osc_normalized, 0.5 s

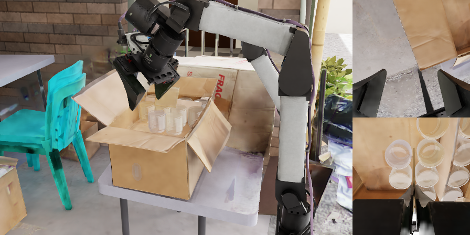R 435 -174 289, 32 -2 -95, -5 -100 0, 2. L 377 183 377, 57 -26 -78, -42 -91 0, 85. Camera 72 996 693, 25 -89 -39, -96 -27 -1

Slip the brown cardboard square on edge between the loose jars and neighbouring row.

[0.017, 0.001, -0.081, -0.001, 0.002, 0.005, 1.00, 0.000, 0.000, 0.000, 0.000, 0.000, 0.000, -0.99]
